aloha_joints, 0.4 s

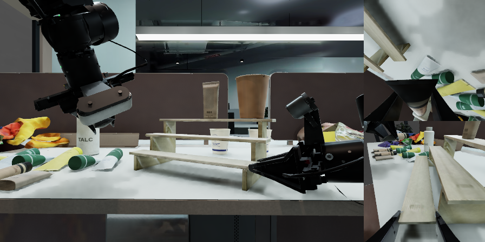R joints 8 120 18 89 -49 -10, 317 -134 39, 54 83 -17, 84 -55 -1, 49. L joints -26 89 63 -30 -10 122, 373 160 108, 54 -10 -84, -47 79 -39, 34. Camera -38 -5 116, 100 2 0, 2 -100 0
[-0.454, 1.558, 1.104, -0.524, -0.166, 2.124, 0.38, 0.143, 2.089, 0.315, 1.558, -0.863, -0.183, 0.56]

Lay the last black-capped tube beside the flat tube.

[-0.409, 1.534, 1.016, -0.575, -0.165, 2.474, 0.31, 0.143, 2.089, 0.315, 1.558, -0.863, -0.183, 0.47]
